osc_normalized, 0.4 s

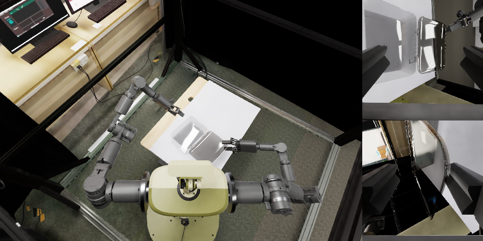R 338 -263 139, 17 90 -40, -32 -33 -89, 54. L 483 36 284, -26 -71 -65, -47 -50 73, 78. Camera -118 39 1387, 46 -1 -89, 1 -100 1

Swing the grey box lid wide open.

[0.008, -0.011, -0.121, 0.027, -0.023, -0.006, -0.45, 0.000, 0.000, 0.000, 0.000, 0.000, 0.000, -1.00]
